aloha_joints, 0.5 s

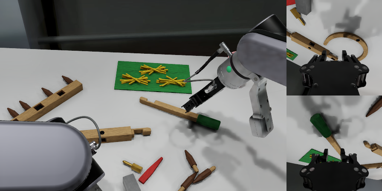R joints 74 31 -88 -66 -106 -51 -9, 578 -124 64, 30 32 -90, -64 76 6, 29. L joints -74 40 103 -118 49 38 -79, 408 131 76, 52 10 -85, -58 78 -26, 35. Camera 89 35 577, 71 -6 -71, -3 -100 5
[-1.284, 0.702, 1.793, -2.065, 0.854, 0.662, -1.378, 0.52, 1.296, 0.549, -1.529, -1.153, -1.842, -0.887, -0.163, 0.43]

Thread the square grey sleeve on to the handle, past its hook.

[-1.442, 0.612, 1.925, -2.025, 0.680, 0.470, -1.371, 0.50, 1.459, 0.405, -1.843, -0.929, -2.146, -0.678, -0.663, 0.42]
